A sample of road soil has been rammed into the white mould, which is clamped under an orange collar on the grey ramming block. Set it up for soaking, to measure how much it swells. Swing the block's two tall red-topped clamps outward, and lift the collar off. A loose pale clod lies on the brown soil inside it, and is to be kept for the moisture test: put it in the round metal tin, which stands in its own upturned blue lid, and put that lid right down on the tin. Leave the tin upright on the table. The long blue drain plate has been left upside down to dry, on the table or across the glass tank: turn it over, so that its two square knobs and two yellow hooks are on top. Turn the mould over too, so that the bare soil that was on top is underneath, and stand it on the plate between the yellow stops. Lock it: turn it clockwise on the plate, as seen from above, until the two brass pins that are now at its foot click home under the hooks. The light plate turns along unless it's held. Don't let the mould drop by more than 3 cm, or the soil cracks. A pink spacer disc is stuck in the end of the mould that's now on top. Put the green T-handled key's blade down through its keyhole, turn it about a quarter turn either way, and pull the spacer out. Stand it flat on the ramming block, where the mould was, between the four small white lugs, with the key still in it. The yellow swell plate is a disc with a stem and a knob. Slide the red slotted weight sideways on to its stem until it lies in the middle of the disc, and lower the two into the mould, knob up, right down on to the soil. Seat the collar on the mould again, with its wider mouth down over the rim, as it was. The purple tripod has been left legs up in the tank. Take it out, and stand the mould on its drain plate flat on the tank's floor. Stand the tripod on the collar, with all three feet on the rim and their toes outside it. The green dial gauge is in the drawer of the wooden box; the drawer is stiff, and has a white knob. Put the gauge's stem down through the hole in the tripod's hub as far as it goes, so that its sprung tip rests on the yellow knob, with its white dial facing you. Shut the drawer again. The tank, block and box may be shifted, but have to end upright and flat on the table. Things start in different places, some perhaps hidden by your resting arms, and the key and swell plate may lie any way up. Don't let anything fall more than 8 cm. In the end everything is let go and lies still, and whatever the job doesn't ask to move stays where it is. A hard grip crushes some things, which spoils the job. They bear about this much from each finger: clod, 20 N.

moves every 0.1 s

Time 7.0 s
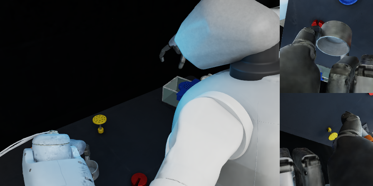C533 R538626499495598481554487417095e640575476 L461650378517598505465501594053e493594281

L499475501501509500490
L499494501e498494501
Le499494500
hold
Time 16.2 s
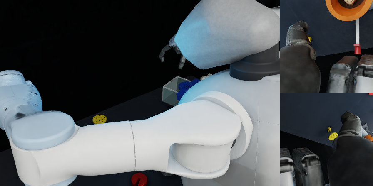C533 R538626499495598481554487417095e640575476 L413646419522597492428522566092e459586334

L500494495
hold
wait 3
L498504497499499503500e500503497
L492514490497496509500e501511490
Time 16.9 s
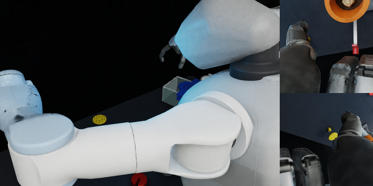C533 R538626499495598481554487417095e640575476 L412647418518598491426519564092e459587331

L484520480495493515500e503518482
L479517474495491519500e505519477
L479508474496491519500e506516478
L485502481497494513500e505509485
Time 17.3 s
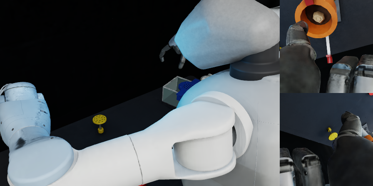C533 R538626499495598481554487417095e640575476 L405652409495599486416504555092e461594323

L494501491499497505500e502503494
L499501498
hold
hold
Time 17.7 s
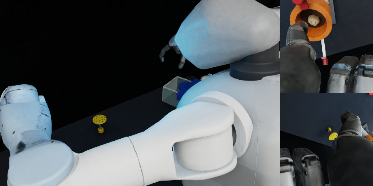C533 R538626499495598481554487417095e640575476 L403652407491599485415500552092e461594322

hold
L500505499
L500511499
L500515499
L500511499
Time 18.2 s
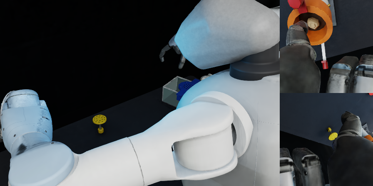C533 R538626499495598481554487417095e640575476 L403656407491599485415500552092e461595322

L501508495
L503508491
L503508490
L504504489
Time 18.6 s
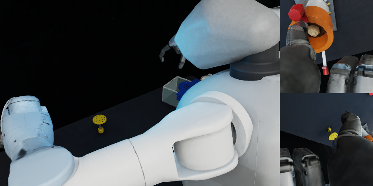C533 R538626499495598481554487417095e640575476 L404659404491599485415500553092e462595319

L505501487
L505500486
L503500489
L503501489
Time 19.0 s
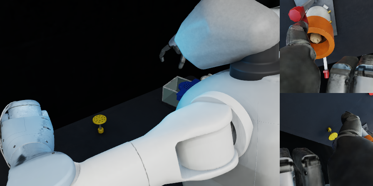C533 R538626499495598481554487417095e640575476 L406659399491599485415500553092e464594315

L504502488
L505502486
L504501489
L503502489
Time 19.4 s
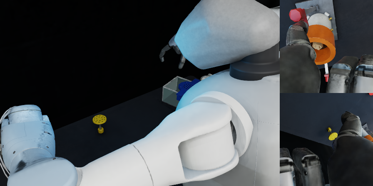C533 R538626499495598481554487417095e640575476 L408660395491599485415500553092e465593311

L504504488
L505504487
L504503490
L504504490
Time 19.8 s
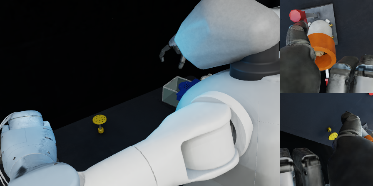C533 R538626499495598481554487417095e640575476 L410661390491599485415500552092e467591307

L504506488
L505506487
L504504491
L503505491
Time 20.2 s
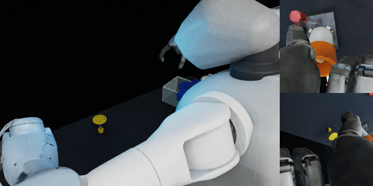C533 R538626499495598481554487417095e640575476 L411663386491599485415500552092e469590304

L504507489
L505508488
L504506491
L499482502
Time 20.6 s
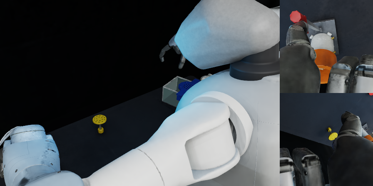C533 R538626499495598481554487417095e640575476 L413664382491599485415501552092e470589302

L495459512
L490454524
L488459532
L493477521
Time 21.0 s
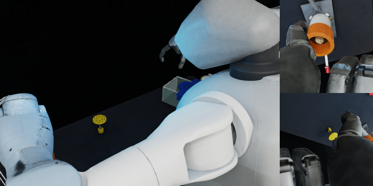C533 R538626499495598481554487417095e640575476 L409648391491599485415500552092e468590306

L499494506
hold
hold
L501508510502500499500e497505506
L507527531508498496500e493516517
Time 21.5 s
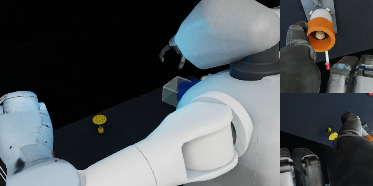C533 R538626499495598481554487417095e640575476 L409650396493599489414499552092e466592308

L514544543512495492500e492527523
L514540532510494492500e495526518
L507520513504497496500e499513507
L502505502
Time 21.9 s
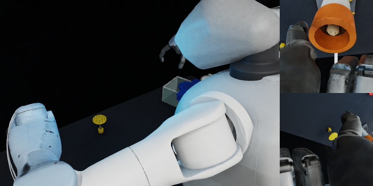C533 R538626499495598481554487417095e640575476 L413662406501600500412501547092e465599314

hold
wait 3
L499506500
L499512500
L501515500
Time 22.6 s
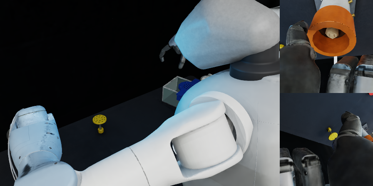C533 R538626499495598481554487417095e640575476 L413665406501600499412501547092e465600315

L501514500500499500500
L500514500
L500514501
L500508501500500500474
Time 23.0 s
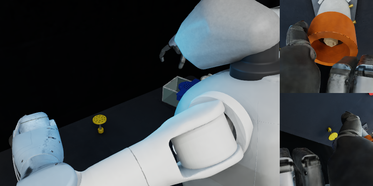C533 R538626499495598481554487417095e640575476 L413670406500600499411501546088e464602316

L501502500500500500474
L500500500500500500487
L500500500500500500488
L500500500500500500488
L501480500
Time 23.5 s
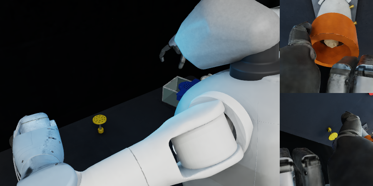C533 R538626499495598481554487417095e640575476 L413669406501600499411501546083e465601315

L501460500
L512457504501505500490
L525464508501509500490
L532468509500511500490
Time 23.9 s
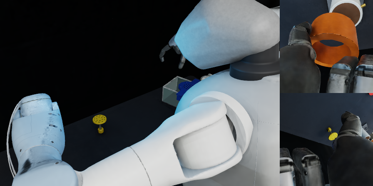C533 R538626499495598481554487417095e640575476 L421653408501600499416501554083e465597312

L534469509500512500490
L519482506500507500490
L504495502
hold
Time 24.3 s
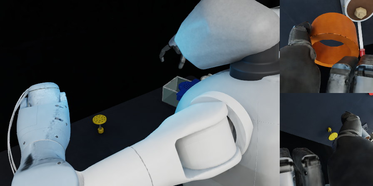C533 R538626499495598481554487417095e640575476 L427647410501600499420501561083e465595311

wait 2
L505504505500502500490e499502503
L521518519499507499490e496508512
L545535536498514498490e492515526
L569546550498521498490e490522538
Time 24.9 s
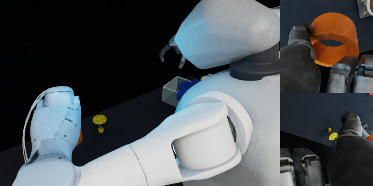C533 R538626499495598481554487417095e640575476 L441657421502600497430504572083e463600319

L591550556499526498490e492525548
L610551554499530498490e496526556
L623547545500534499490e501526561
L630540533501536499490e507523563
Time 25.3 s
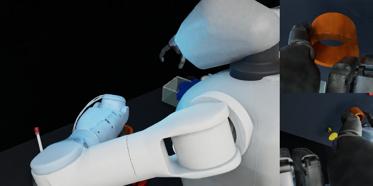C533 R538626499495598481554487417095e640575476 L488678441501600495469505595083e462610342

L627532519502535499490e512519561
L616525506503532500490e516515555
L598518496503528500490e517512546
L573511491502522500490e515508534
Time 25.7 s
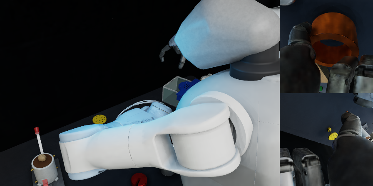C533 R538626499495598481554487417095e640575476 L532688443500600498513502599083e468616363

L542506493502513500490e509504520
L516502497501505500490e504501508
L503500500
hold
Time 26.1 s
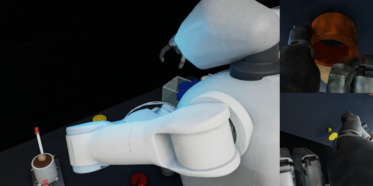C533 R538626499495598481554487417095e640575476 L540689442499600499521501598083e470617367

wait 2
L500505500
L500510500
L500507499499500500515
L500501499499500500515
